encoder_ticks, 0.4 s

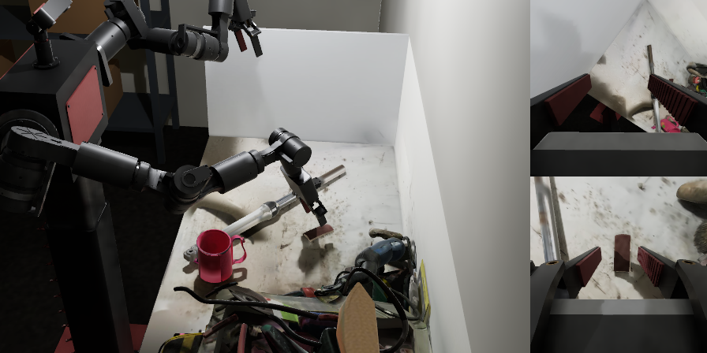R joints -20 78 54 -44 55 70 2, 652 12 72, 28 31 -91, 64 -77 -7, 59. L joints -24 102 -135 -100 102 142 26, 417 439 379, 29 0 -96, 61 -77 19, 86. Camera 660 -1506 1269, -8 81 -57, 99 10 0
1825,2937,2658,1544,2679,2845,2073,59,1777,3211,512,912,3212,3666,2346,86

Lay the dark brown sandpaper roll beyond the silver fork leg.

1803,2910,2666,1512,2703,2859,2031,60,1780,3211,513,907,3214,3666,2351,86
